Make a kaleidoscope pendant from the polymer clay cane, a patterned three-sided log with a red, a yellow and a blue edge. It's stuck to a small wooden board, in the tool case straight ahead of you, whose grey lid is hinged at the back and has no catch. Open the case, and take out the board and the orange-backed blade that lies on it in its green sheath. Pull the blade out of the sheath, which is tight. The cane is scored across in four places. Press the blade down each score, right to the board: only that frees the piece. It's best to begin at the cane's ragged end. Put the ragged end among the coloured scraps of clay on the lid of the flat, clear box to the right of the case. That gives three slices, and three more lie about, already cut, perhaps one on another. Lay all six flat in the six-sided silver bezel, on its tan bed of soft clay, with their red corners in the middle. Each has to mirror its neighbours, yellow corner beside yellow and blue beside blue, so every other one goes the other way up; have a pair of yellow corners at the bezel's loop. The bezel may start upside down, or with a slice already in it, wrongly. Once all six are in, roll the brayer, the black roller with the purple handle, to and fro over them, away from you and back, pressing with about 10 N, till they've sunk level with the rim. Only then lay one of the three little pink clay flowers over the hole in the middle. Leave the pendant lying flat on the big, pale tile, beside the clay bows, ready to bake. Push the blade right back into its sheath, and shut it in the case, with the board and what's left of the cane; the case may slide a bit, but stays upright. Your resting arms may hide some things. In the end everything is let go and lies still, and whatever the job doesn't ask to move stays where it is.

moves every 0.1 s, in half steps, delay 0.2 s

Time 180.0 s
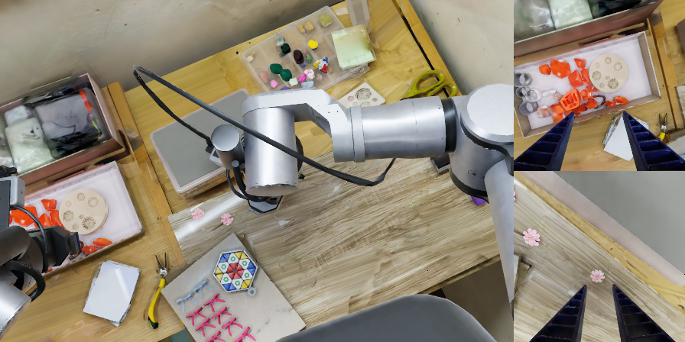C577 R508730296500600500545500590035e566642293 L417710274494594534599501516064e397617197

R499510497
R497516497
R499516497
R501514498
R501510498
R500510500
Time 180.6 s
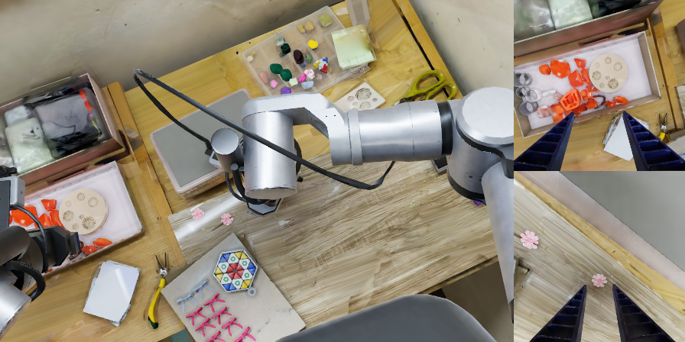C577 R508733295500600500544500590035e565644292 L417710274494594534599501516064e397617197

R499510502
R500512500
R501510498
R501504498
hold
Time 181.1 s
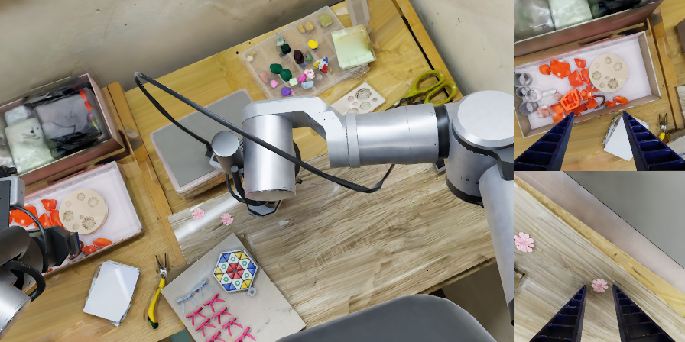C577 R508735295500600500544500590035e565645292 L417710274494594534599501516064e397617197

hold
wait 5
R500500500498500499481
R500502500498500499481
R501502503500502500489
R501500498
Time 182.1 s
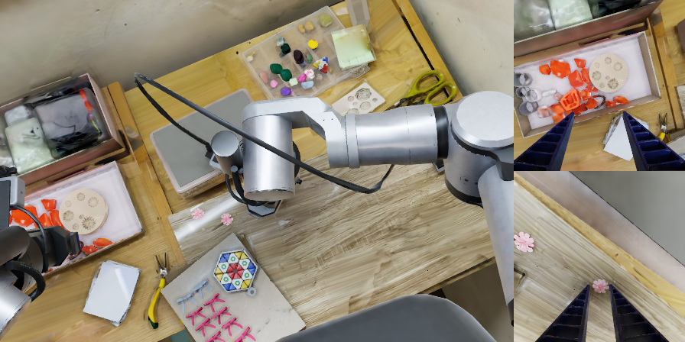C577 R508735295500600500544500590024e565645292 L417710274494594534599501516064e397617197

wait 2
R502502501500500500506
hold
R500480500
R501462498
R481452470
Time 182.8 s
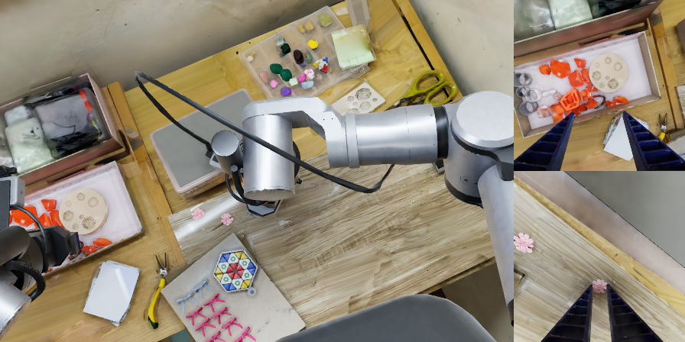C577 R508735295500600499545500589020e564645292 L417710274494594534599501516064e397617197

R466456439
R451476415
R451492411
R453498410
R454498414
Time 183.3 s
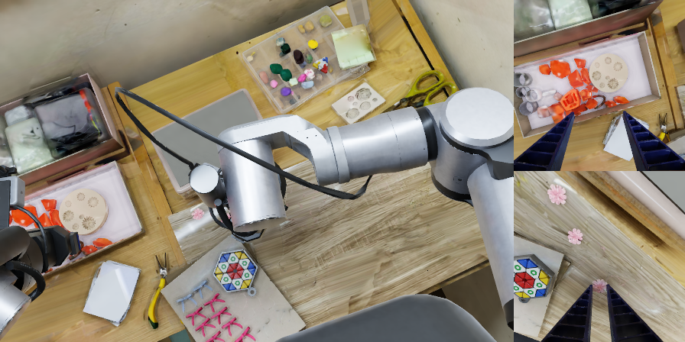C577 R501727282500600500546500589020e559643292 L417710274494594534599501516064e397617197

R462498427
R468498440
R481502464
R490506480
R497504497
